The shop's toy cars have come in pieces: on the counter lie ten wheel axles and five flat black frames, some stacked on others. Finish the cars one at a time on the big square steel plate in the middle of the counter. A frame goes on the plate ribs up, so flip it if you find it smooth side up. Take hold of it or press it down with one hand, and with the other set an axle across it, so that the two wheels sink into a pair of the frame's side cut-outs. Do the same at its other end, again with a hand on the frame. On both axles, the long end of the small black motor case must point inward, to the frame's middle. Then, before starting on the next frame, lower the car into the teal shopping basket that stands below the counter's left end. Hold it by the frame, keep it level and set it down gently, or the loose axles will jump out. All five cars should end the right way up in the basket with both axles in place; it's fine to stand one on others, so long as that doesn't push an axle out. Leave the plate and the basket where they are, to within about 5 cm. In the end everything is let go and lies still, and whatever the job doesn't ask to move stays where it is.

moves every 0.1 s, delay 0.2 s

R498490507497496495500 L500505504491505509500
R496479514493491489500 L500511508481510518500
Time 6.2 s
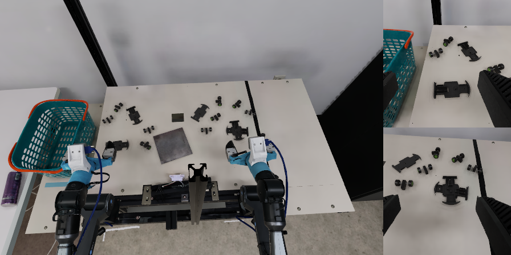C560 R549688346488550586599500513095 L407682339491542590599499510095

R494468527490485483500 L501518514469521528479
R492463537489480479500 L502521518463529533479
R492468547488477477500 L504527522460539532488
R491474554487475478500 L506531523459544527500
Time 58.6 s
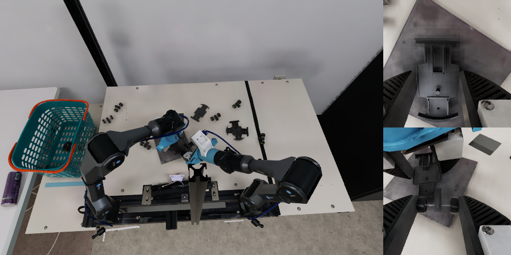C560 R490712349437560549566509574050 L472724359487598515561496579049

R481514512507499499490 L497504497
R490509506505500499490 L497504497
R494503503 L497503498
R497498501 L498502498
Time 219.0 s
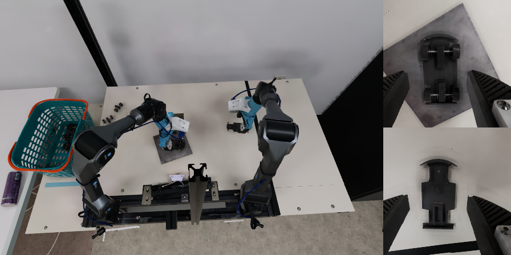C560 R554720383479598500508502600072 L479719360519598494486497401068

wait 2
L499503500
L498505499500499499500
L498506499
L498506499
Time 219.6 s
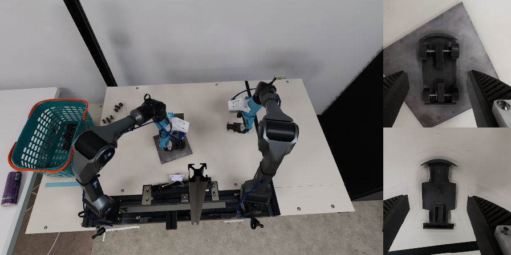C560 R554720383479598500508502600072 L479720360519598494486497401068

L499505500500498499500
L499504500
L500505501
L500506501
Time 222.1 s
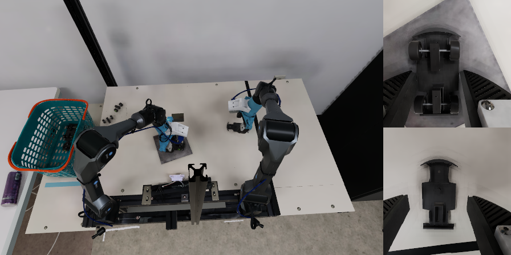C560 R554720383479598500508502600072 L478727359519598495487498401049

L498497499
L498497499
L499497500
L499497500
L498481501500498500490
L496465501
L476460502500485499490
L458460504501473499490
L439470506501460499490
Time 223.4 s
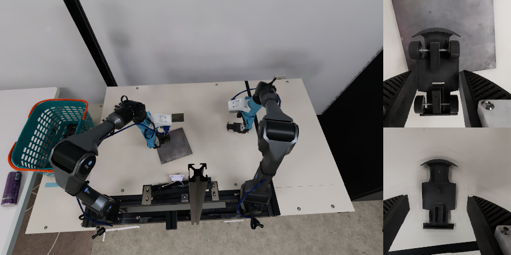C560 R554720383479598500508502600072 L458714359519598502529496404049

L425485508502451499490
L425486507502451499490
L424486506502451499490
L424486504502451499490
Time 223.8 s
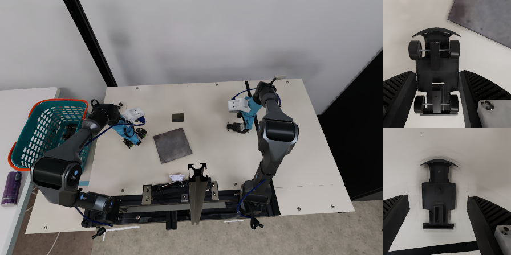C560 R554720383479598500508502600072 L433711361515598512575497434049

L423486503501451499490
L424486501501451500490
L424484502501452500490
L423486504501459500490
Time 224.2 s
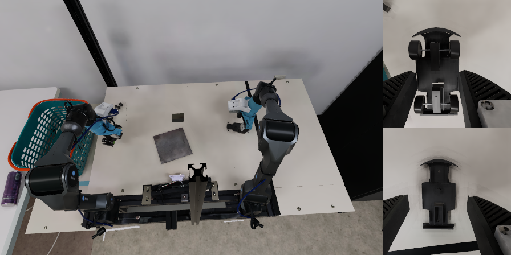C560 R554720383479598500508502600072 L408709361507598519598497483049

L423490504501466500490
L423494503500474500490
L423495502500479500490
L423495502500482500490
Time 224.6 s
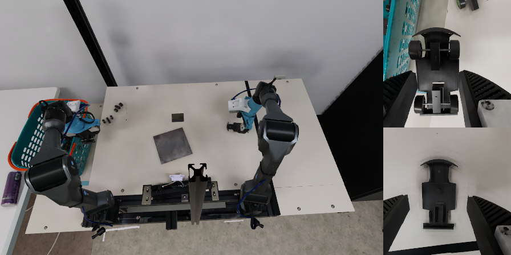C560 R554720383479598500508502600072 L383706362498598520596497527049

L424494503500483500490
L428499502500487500490
L432504501500491500490
L446525495500509501490
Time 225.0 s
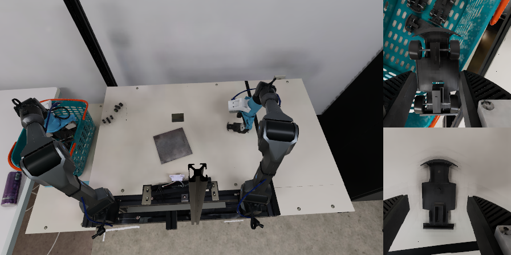C560 R554720383479598500508502600072 L357706362493598519588497547049

L459542492500524502490
L467556490500536504490
L469562491500540504490
L471564487500534505490
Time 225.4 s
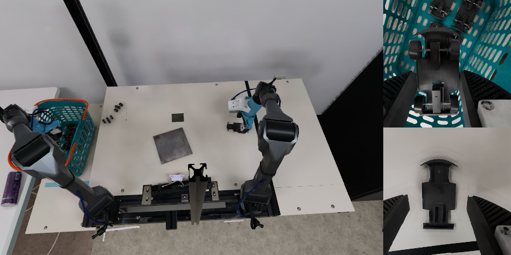C560 R554720383479598500508502600072 L340716360495598518593498538049

L471563484501526505490
L474558482502514506490
L476553481502506506490
L481541484502501505490
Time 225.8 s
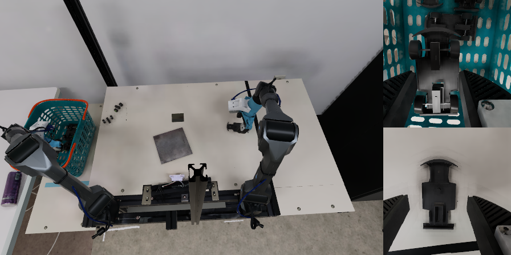C560 R554720383479598500508502600072 L333738354499598518600501501049

L484532488502500504490
L489516494502499503490
L492506498
L495499500
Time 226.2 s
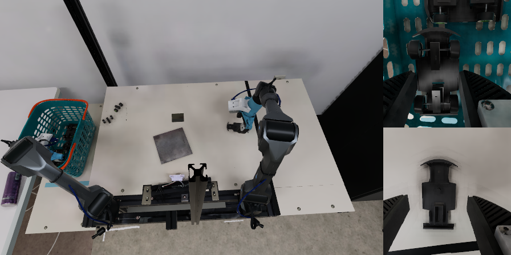C560 R554720383479598500508502600072 L328753349495598519600505497049

L496498500
L497498499
L497498499
L497498499
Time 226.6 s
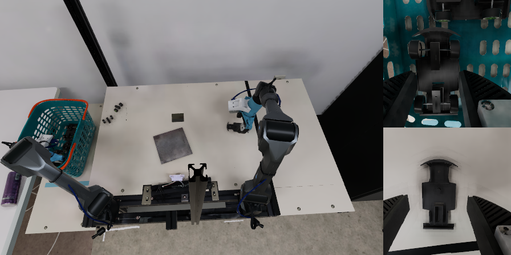C560 R554720383479598500508502600072 L328754349494598520600507497049

L497498499
L497498499
L498498500
L498498500
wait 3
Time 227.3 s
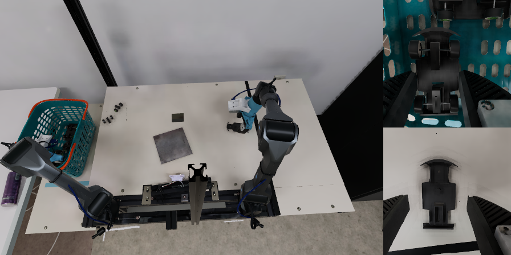C560 R554720383479598500508502600072 L327754349494598521600507498049

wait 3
L499502501
L499505500
L498506500
L499509500
L499511499
L499511499
L499510500
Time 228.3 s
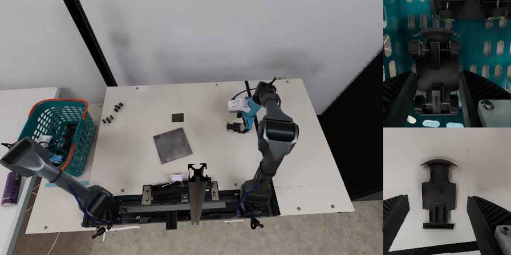C560 R554720383479598500508502600072 L327755349493598521600507498049

L499510500
L500509500
L500509500
L500509500
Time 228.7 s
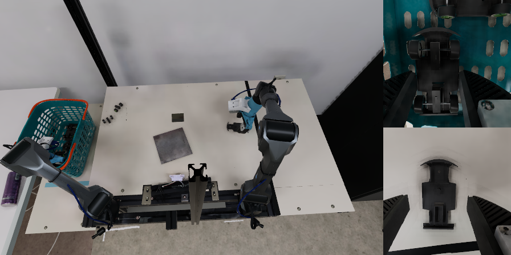C560 R554720383479598500508502600072 L326758348494598521600507498049

L500509500
L501510499
L501509500
L500509500
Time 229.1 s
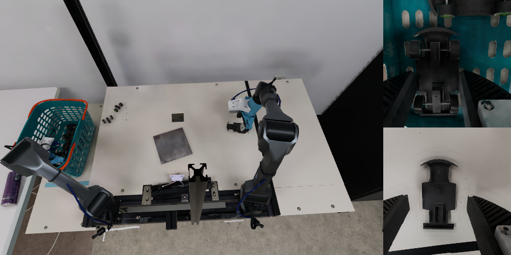C560 R554720383479598500508502600072 L326760349494598521600507498049

L500510499
L500510499
L500510499
L500510499
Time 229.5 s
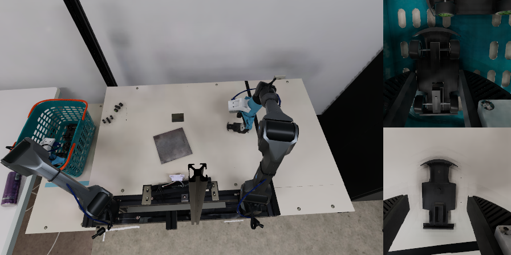C560 R554720383479598500508502600072 L326762349494598521600507498049

L500500500
hold
hold
hold
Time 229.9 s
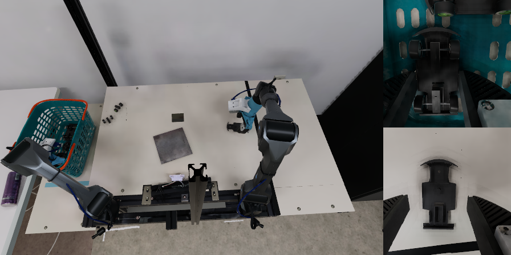C560 R554720383479598500508502600072 L326762349494597521600507498049

L501503500
L502505501
L501507501
L501509500
L500511500
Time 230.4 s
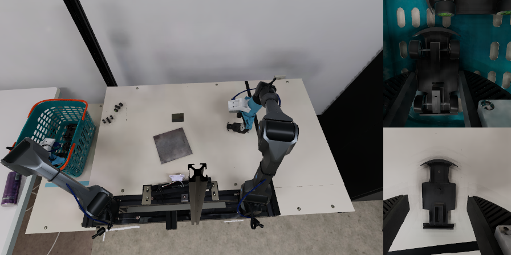C560 R554720383479598500508502600072 L326762349494597521600507499049

L500513500
L500500500
hold
L501501500
hold
L501501500500501500514
L501501500500501500509
L501501500500501500506
hold
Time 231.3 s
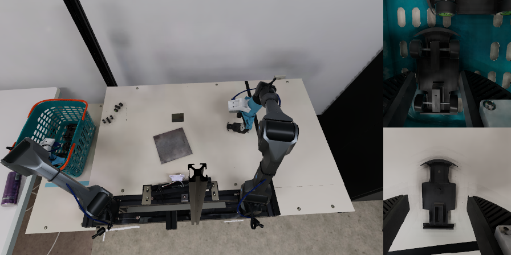C560 R554720383479598500508502600072 L326762349494597521600507500054

hold
hold
hold
hold
L503484496
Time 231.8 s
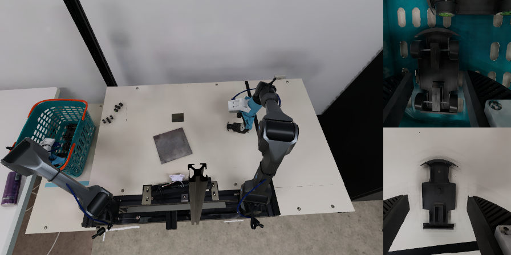C560 R554720383479598500508502600072 L326762349494597521600507499058

L505467492
L511445502500500498500
L516431513499501496500
L522426522498497494500
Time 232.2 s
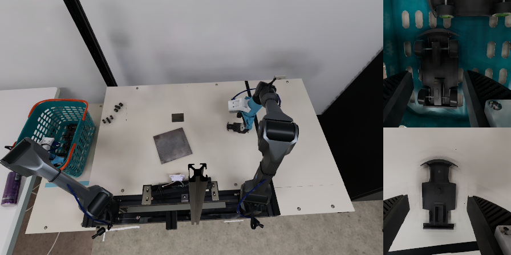C560 R554720383479598500508502600072 L327757349493597522600508499058

L525424530498493494500
L529426526499479494500
L531428518500468494500
L532430512500459494500
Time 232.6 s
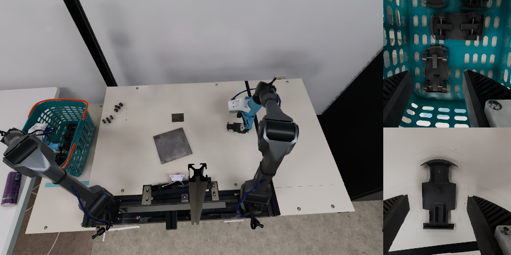C560 R554720383479598500508502600072 L332735356497598521600503504058

L532431510501456495500
L546448506501471497500
L561465501500486499500
L575482497499504500500
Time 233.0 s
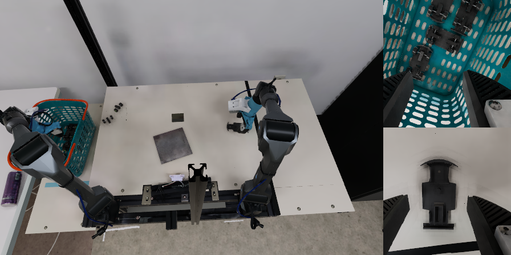C560 R554720383479598500508502600072 L342713361494598520590497543058

L583494493498512499500
L584498492499516500500
L583498494500517501500
R501504500499501500500 L568499513501506503500
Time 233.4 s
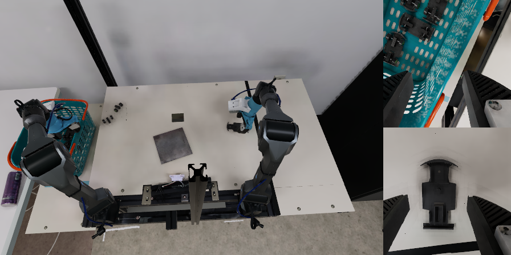C560 R554720383479598500508502600072 L366707362496598519591496541058

R501507500498502500500 L555501531501494504500
R502509500497502500500 L537504553503478505508
R503510501497503500500 L527507568504467506508
R503507501498502500500 L521508578508461506505
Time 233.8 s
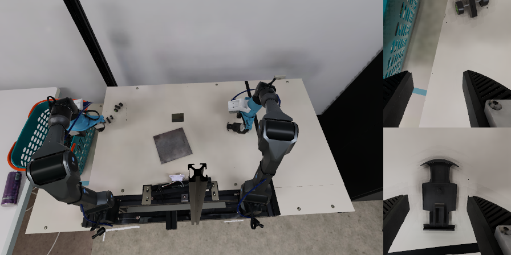C560 R553721382478598498508503600072 L390708367496598518594497535059

R503503502 L520508580511459506500
R502500503 L519508578514460506500
R502498503 L519508576516460505500
R502498503 L514514556511469504500
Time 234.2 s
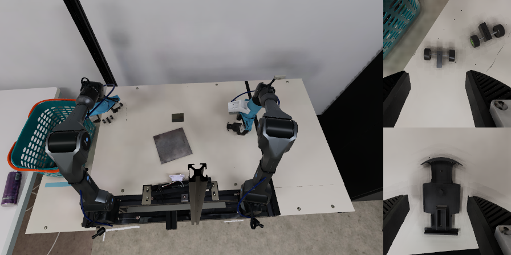C560 R554723382478597496509506599072 L397712392482596521573499569065

R502498503 L508521537506478503500
R502498503 L501515516502488503500
R502498504 L497507505500493503500
R501499503 L497498501500497502500
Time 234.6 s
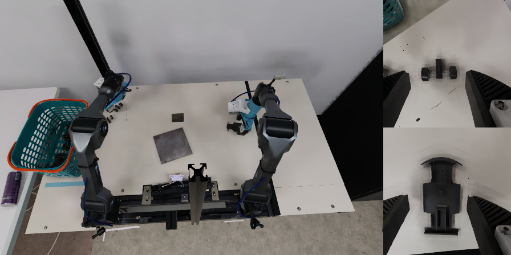C560 R554723382478597496509506599072 L402719411471592525548492587065

L497494501
L498495500
L498496500
L497496500
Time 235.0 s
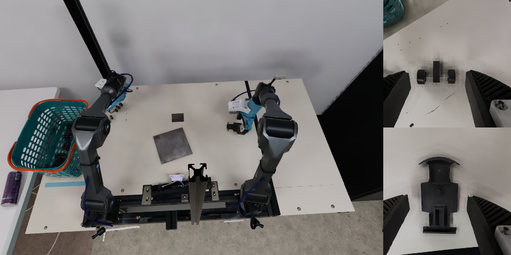C560 R554723382478598496509506599072 L402720412470592523546493589065

L498496500
L498496500
L497496500
L497496500
L498496500
L498496499
L497496499
L498496499
L498496499
L497496499
L497496499
L498496499
L497496499
L498496499
L498496499
L497496499
L497496499
L498496499
R501502500 L498496499
R501505499498500500500 L497496499
R501507499 L497496499
R501508498 L498496499
R501507498 L498496499
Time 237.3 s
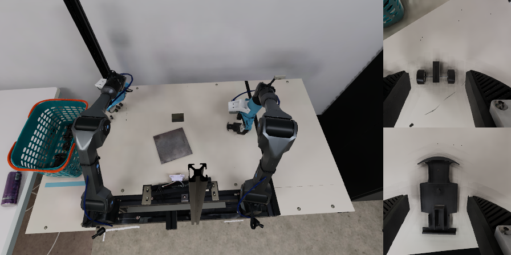C560 R554724383478597496510506599072 L402720412470592524546492589065

R501507499 L497496499
R500507498 L497496499
R500508496 L497496499
R500508495 L498496499
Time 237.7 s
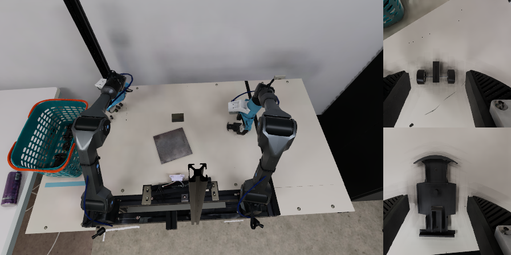C560 R554725383478598496510506599072 L402720412470592524546492589065

R499508495 L498496499
R499509496 L498496500
R500500500500500500500 L498496501
R500500500 L498496501
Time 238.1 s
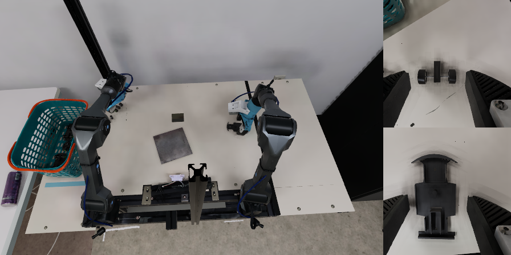C560 R554727383479598496510506599072 L401720411469592523545493589065

R500500499 L498497500
L498497500
L498497500
R500501500500500500485 L498506500498500502500
R500501500500500500485 L499515499496500501500
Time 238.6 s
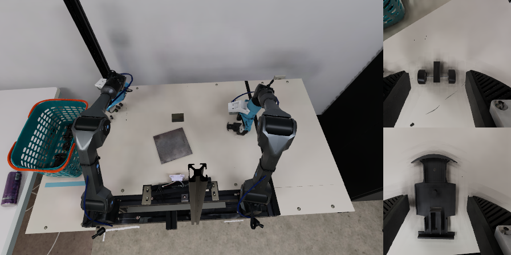C560 R554727383479598496510506599072 L401720411469592523545493589065

R500501500500500500491 L499517499495500501500
L499516499496500501500
L499508499
L499502500
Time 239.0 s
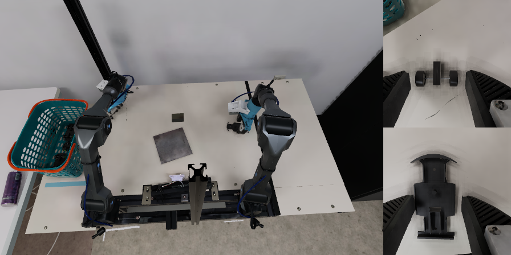C560 R554727383479598496510506599058 L401725411469593520546496589065

hold
hold
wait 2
R500501500500500500479 L499499500500499501477
R500501500500500500479 L499499500500499501477
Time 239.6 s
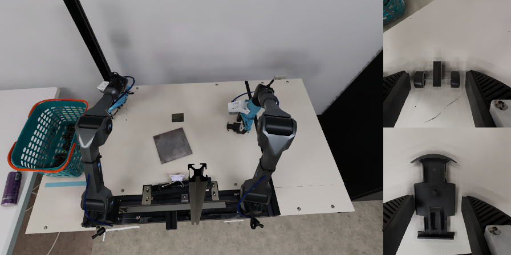C560 R554727383479598496510506599058 L401726411469593519546497589065

R500500499500500500488 L499500499499500500486
R499500498500500500489 L499500499500500500492
R500501498500500500489 L499499499500500501492
R500501498499500500489 L499500499500500501492
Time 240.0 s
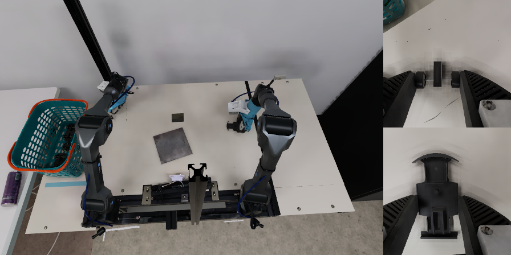C560 R555727384479598497510506599049 L401726411469593519545497589050

R499500498
R499500497
hold
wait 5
R496488497500503500490
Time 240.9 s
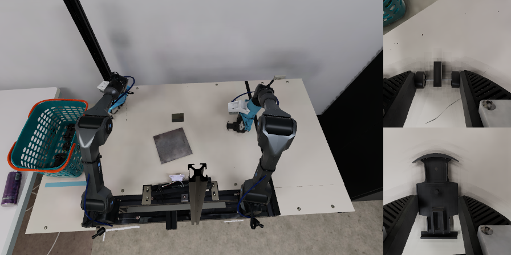C560 R555727384479598497510506599049 L401726411468593519546498589050

R492476496500507500490
R477478492500520501490 L501481500503500500490
R463483489500532501490 L501463500506500500490
R454491486500540501490 L512463481504514499490
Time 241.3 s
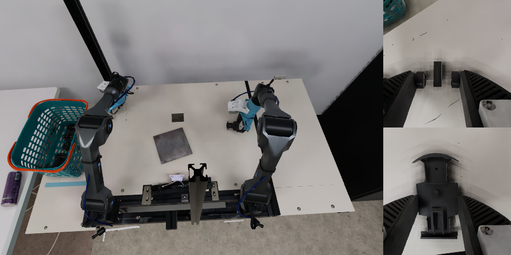C560 R553724383479598497516506599049 L401726411468593519546498589050

R452495488501544502490 L522469461501527498490
R452495491502545502490 L532484445497540498490
R453494491503546501490 L539492442497545497490
R454494491502546501490 L542494441498547497490
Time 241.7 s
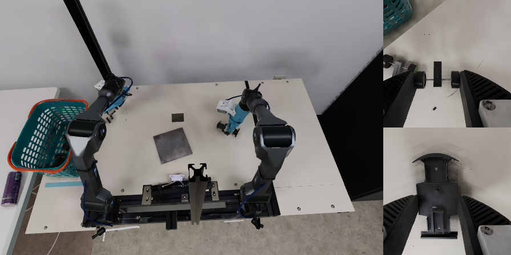C560 R539722377480598503554509584049 L404716401472593523559498581050

R455494491503546501490 L542493441499547497490
R455495491503546501490 L542493441501546497490
R454495491503546501490 L542493441502546497490
R454495491503546501490 L542493441503545498490
